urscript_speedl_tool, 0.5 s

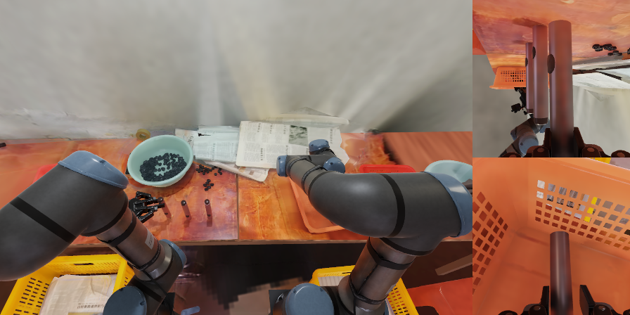R 386 929 466, 24 85 -47, -89 0 -45, 33. L -297 823 450, 93 17 32, -32 0 95, 22. Camera 964, 0 77 64, 100 0 0

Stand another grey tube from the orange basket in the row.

speedl(in_tool([-0.001, -0.004, 0.010, 0.01, 0.01, 0.00]), a=5) # right
rq_move(255) # right
speedl(in_tool([0.034, 0.000, 0.005, 0.00, 0.00, 0.00]), a=5) # left
rq_move(254) # left
